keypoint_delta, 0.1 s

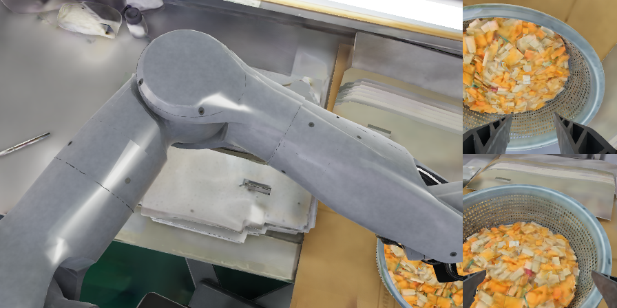R 434 669 -23, 1 58 81, 100 1 -2, 82. L 332 642 100, 40 91 6, -10 -2 99, 32. Camera 824, 0 94 35, 100 0 0

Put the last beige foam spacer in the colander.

done
